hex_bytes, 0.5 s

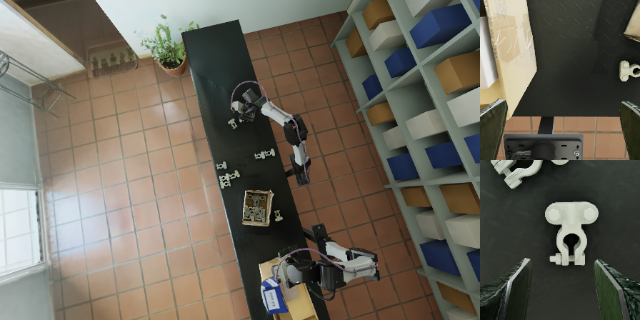R 31 1264 510, -52 85 2, 3 0 100, 48. L 210 1003 -276, -50 85 -14, -24 1 97, 87. Camera 1331, 0 98 18, 100 0 0

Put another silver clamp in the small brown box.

7FC80080281080680F704800800800800800800000
